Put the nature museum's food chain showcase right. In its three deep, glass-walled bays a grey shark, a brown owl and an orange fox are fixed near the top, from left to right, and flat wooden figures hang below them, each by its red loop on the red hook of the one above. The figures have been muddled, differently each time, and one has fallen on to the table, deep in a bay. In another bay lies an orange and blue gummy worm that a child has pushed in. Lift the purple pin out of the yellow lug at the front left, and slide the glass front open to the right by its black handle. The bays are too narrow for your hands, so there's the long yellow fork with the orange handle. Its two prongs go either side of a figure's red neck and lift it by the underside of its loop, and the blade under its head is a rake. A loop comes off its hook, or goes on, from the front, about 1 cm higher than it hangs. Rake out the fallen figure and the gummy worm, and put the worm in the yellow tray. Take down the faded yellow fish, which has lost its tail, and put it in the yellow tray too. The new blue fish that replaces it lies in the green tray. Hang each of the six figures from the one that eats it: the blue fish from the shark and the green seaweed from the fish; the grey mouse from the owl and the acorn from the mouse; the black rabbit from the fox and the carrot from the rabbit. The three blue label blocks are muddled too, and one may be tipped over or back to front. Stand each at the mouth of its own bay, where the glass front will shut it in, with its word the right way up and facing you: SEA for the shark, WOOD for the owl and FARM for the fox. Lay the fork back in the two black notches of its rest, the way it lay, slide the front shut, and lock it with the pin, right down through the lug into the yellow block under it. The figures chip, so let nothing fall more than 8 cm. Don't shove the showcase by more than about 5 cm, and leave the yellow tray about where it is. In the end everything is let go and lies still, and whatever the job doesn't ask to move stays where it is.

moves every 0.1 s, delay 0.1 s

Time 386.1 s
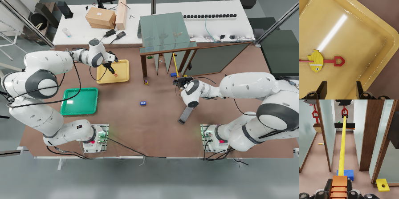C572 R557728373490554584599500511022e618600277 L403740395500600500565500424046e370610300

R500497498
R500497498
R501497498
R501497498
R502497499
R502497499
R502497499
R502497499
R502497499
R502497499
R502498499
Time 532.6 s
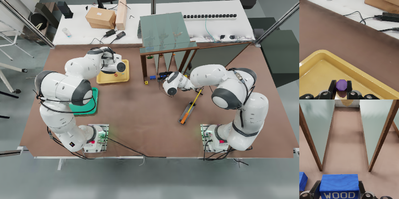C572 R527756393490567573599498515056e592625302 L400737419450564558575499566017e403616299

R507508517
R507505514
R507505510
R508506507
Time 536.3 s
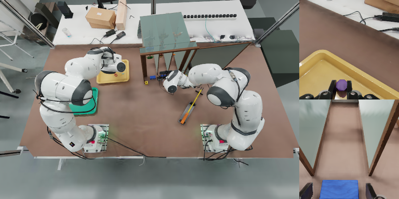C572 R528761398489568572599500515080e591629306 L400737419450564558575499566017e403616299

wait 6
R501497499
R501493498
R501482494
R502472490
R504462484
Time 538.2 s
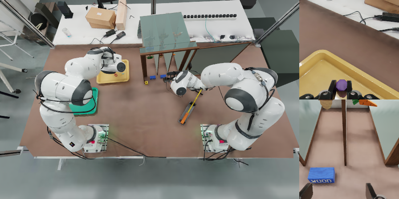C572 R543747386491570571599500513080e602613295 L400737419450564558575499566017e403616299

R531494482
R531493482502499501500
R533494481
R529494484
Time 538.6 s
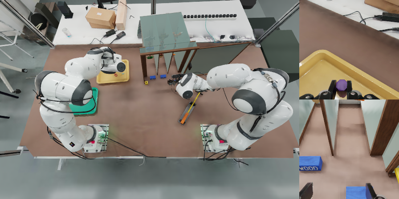C572 R554748379490570571599500514080e607609292 L400737419450564558575499566017e403616299

R524500491502499500500
R517504498
R512507502
R506509506
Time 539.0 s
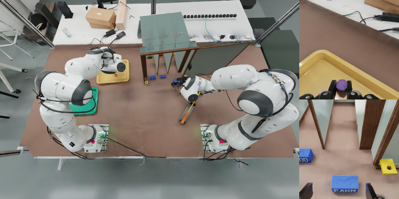C572 R561749375489569572599500515080e610607290 L400737419450564558575499566017e403616299

R501511508
R498512510
R497515510
R496517511
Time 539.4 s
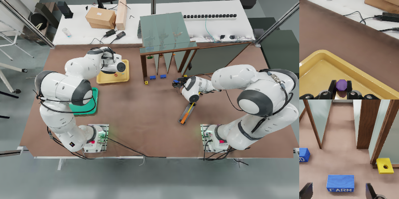C572 R562749376489568573599500514080e610607290 L400737419450564558575499566017e403616299

R495518512e496513522
R494518513e497514523
R493516513
R493513513
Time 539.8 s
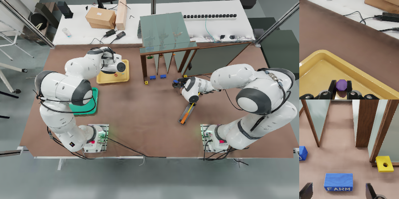C572 R563752376490568573599500514080e610608292 L400737419450564558575499566017e403616299

R491511512
R490509510
R490509509
R491509509
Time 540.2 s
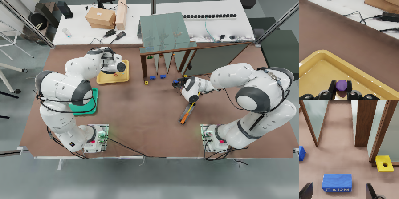C572 R563753377490568573599500514080e610609294 L400737419450564558575499566017e403616299

R493509508
R495508506
R498505504
hold
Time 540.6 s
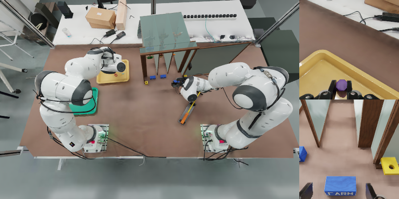C572 R561755379489568573599500514080e609611296 L400737419450564558575499566017e403616299

R500498499
R501496498
R501496498
R501496498
R501496498
R501496498
R501496498
R501496498
R501496499
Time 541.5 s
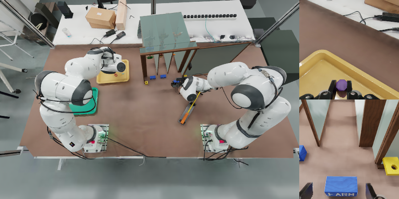C572 R561756379489568572599500515080e608612297 L400737419450564558575499566017e403616299

R502496499
R502497499
R503499498
R503500498
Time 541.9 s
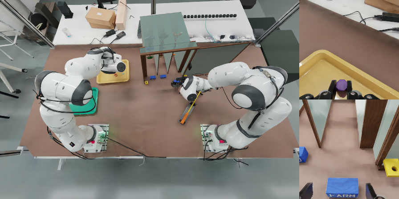C572 R560755380489568572599500515080e608611297 L400737419450564558575499566017e403616299

R503501498
R502501498
R502500499
hold
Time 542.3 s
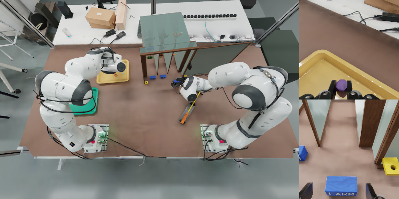C572 R561755379489568572599500515080e609611297 L400737419450564558576499566017e403616299

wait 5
R500502501
R500503502
R500507504500501499500
R500511505
R500515506499502499500e499510516
R499518507499502498500e499512519
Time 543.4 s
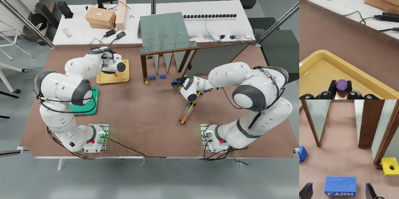C572 R562755379489568572599500515080e609611297 L400737419450564558576499566017e403616299

R499522507498502498500
R498521505498502499500
R495522505498503499500
R492521506498503499500
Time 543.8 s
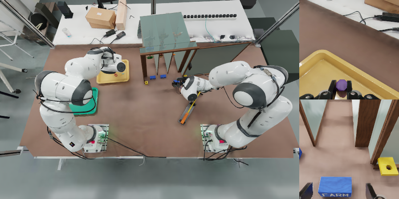C572 R563756380491568572599499514080e610612299 L400737419450564558576499566017e403616299

R490522507498503499500e497517522
R490522508498502500500e498517523
R491521507498502500500
R493519507497502500500
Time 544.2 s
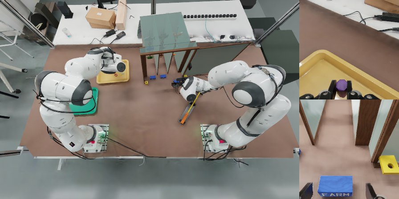C572 R563759380492569572599498513080e610613301 L400737419450564558576499566017e403616299

R492516506
R490514505
R490514504
R491514504
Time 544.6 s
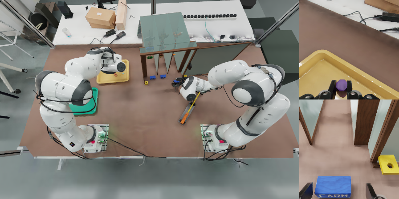C572 R563759381492569572599498512080e611614302 L400737419450564558576499566017e403616299

R492514503
R495511502
R498507501
R500502501
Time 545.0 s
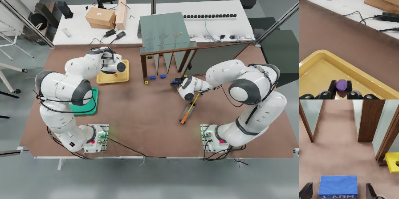C572 R561763382493570571599499511080e609616305 L400737419450564558576499566017e403616299

R501498500
R501496499
R501496498
R500496498
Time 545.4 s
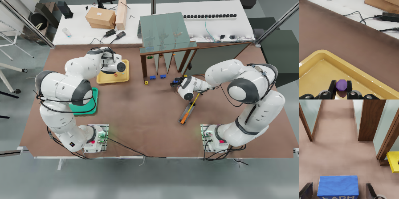C572 R561764382493570571599499511080e609617305 L400737419450564558575499566017e403616299

R501496498
R501496498
R501496498
R501496498
R501496499
R501496499
R502497499
R502498498
R503499498
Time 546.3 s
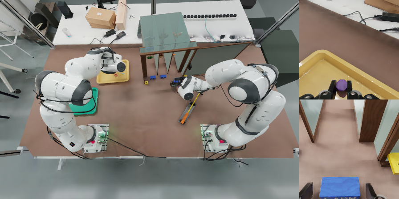C572 R561763382493570571599499512080e609617305 L400737419450564558575499566017e403616299

R503500498
R502500499
hold
hold
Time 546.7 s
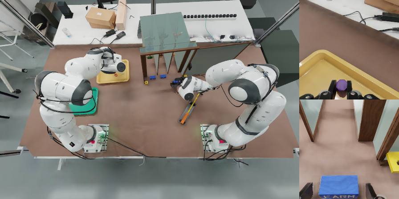C572 R561763382493570571599499512080e609616305 L400737419450564558575499566017e403616299

R501500501501500500460
R501500501501500500460
R501500501501500500460
R500500501501500500460
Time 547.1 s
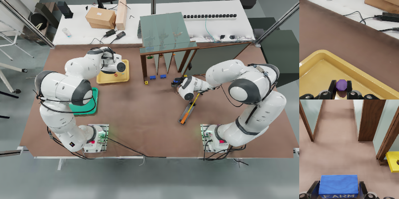C572 R561763382493570571599499512059e609616305 L400737419450564558575499566017e403616299

R500500501501500500460
R500500501501500500460
R500500501501500500460
hold
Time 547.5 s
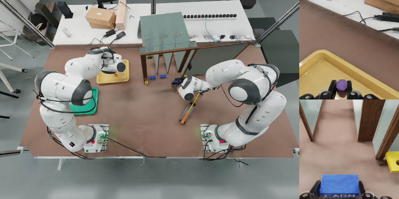C572 R561763382493570571599498511056e609616305 L400737419450564558575499566017e403616299

hold
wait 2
R498495500
R499490500
R499476499501499501490
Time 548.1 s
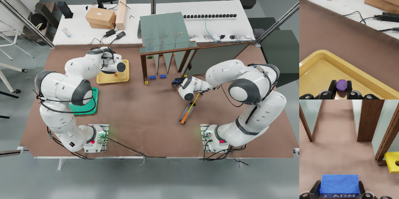C572 R562762382493570571599498511056e610615304 L400737419450564558575499566017e403616299

R499464498502498502490
R498464503500495497490
R496469508497493493490
R492481521497495495490
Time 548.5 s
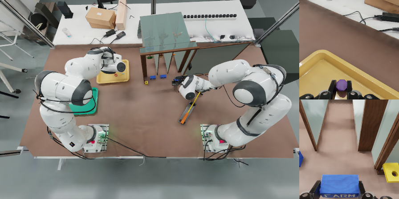C572 R561754383492568573599497514056e611613301 L400737419450564558575499566017e403616299

R486491533497497499490
R479500541497498502490
R481510545498500503490
R485520544498502504490
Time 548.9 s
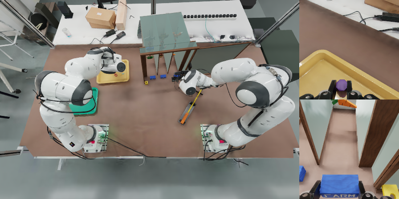C572 R559747391491568573599496517056e613611300 L400737419450564558575499566017e403616299

R489527539498502504490
R491533527497501503490
R492534518497500503490
R491532511498499503490
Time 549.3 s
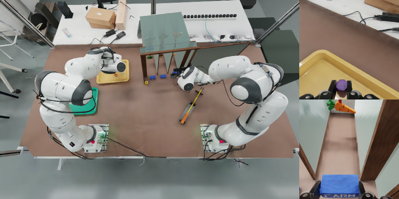C572 R558751400492567573599497514056e611616306 L400737419450564558575499566017e403616299

R491527509498499503490
R491523509
R491518509
R491518509
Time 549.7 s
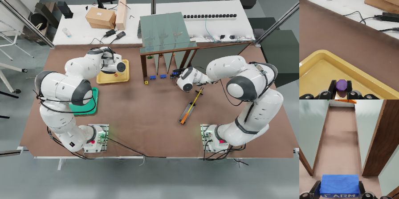C572 R558756400492568573599498514056e610619308 L400737419450564558575499566017e403616299

R492519509
R492520508
R492519508
R491517508e503515517
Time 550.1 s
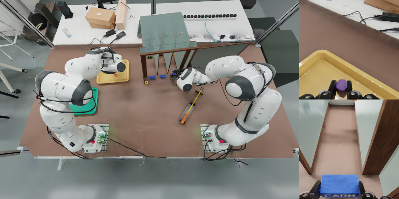C572 R558758400492568573599498514056e610620309 L400737419450564558575499566017e403616299

R491514508e503514516
R491512508
R492512508
R492511508
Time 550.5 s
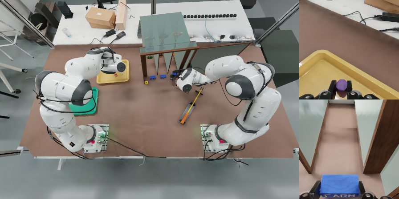C572 R557759400491568573599498513056e610621311 L400737419450564558575499566017e403616299

R493511507
R495509505
R497506503
R498502500
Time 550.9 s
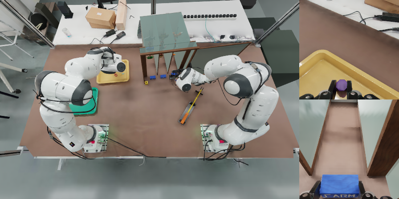C572 R556762402490568572599499515056e610624313 L400737419450564558575499566017e403616299

R499498499
R500496498
R501496498
R501497498
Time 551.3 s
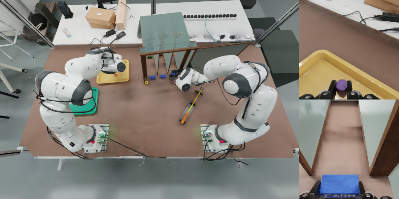C572 R555762402489569572599500515056e610625314 L400737419450564558575499566017e403616299

R501497498
R501497498
R501497498
R502496498
R502496499
R502496499
R502497499
R503499498
R503500498
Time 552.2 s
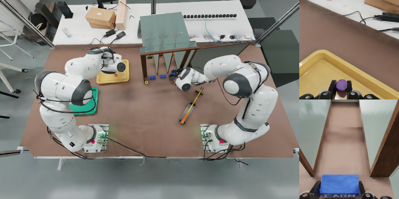C572 R555762402489568572599500515056e610624314 L400737419450564558575499566017e403616299

R503501497
R503500498
R502500499
hold
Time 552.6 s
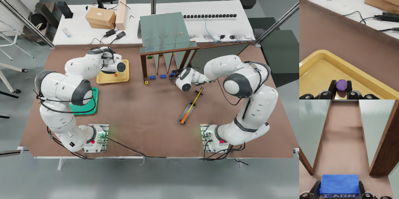C572 R555762402489569572599500515056e610624314 L400737419450564558575499566017e403616299

hold
hold
hold
R500500500501500500524
R500500500501500500524
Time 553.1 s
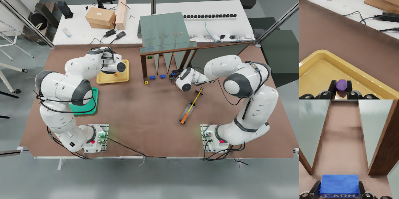C572 R556762402489569572599500515056e611624314 L400737419450564558575499566017e403616299

R500500501501500500524
R500500501501500500516
hold
hold
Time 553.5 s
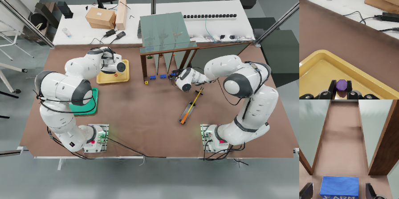C572 R556762402489568572599500515080e610624314 L400737419450564558575499566017e403616299

hold
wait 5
R499496498
R500491497
R501479492
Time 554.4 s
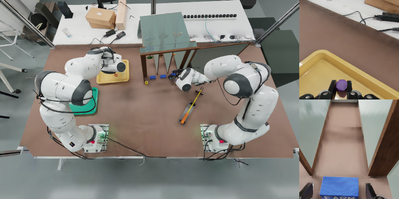C572 R556761402489568573599500515080e611623313 L400737419450564558575499566017e403616299

R502467488
R504456479499501500472
R507448471498501499472
R515445458497501499474
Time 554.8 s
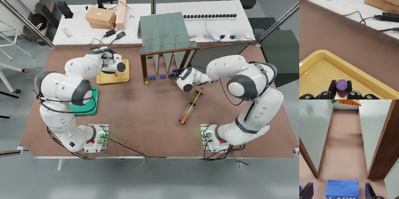C572 R555753400488567574599501515070e612618308 L400737419450564558575499566017e403616299

R521445447497501498491
R528445441497501498500
R531444438497501498500
R534440442497501498500
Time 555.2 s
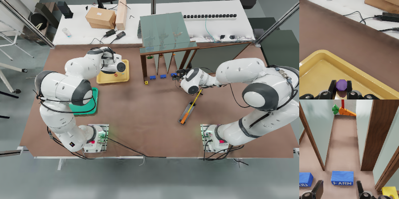C572 R559738386488568573599501515052e618606292 L400737419450564558575499566017e403616299

R536436447498500498500
R540433466
R544431482498500499500
R546434508
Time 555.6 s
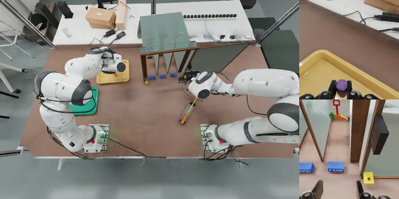C572 R571719372490569571599500515052e629597269 L400737419450564558575499566017e403616299

R546438528
R530458527e517499482
R514476519e510500496
R500490509
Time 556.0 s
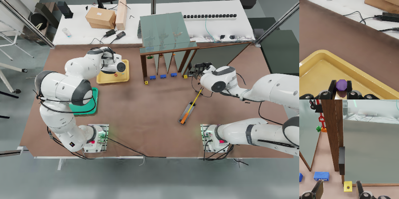C572 R583706377491569572599499513052e635596257 L400737419450564558575499566017e403616299

R491495504498498501500
R491495504
R493495505
R496495506
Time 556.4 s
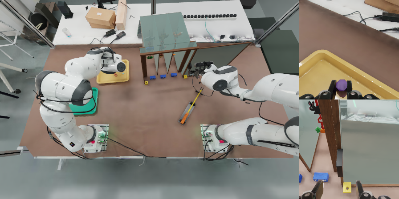C572 R583705377491570571599499513052e636596257 L400737419450564558575499566017e403616299

R497496506
R497497505
R497497505
R497499503
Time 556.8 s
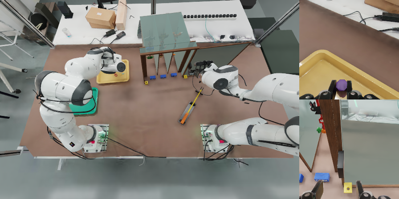C572 R583704378490570570599500514052e637596257 L400737419450564558575499566017e403616299

R498501502
R499502501
R499503501
R499503501
R499503501
R499502501
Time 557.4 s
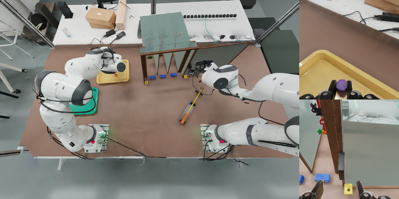C572 R582704378490570570599500515052e637596257 L400737419450564558575499566017e403616299

hold
hold
hold
hold
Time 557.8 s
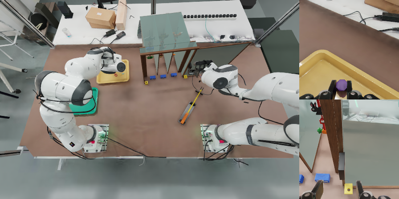C572 R582704379490571570599500515052e636596258 L400737419450564558575499566017e403616299

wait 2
R500504501
R500508503499500499500
R500513510
R499516516
R498520525
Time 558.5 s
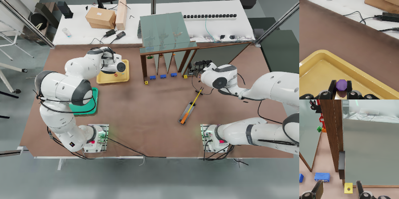C572 R582706380490571569599499515052e635596261 L400737419450564558575499566017e403616299

R498523531
R498523532
R498522530
R497516522501501500472
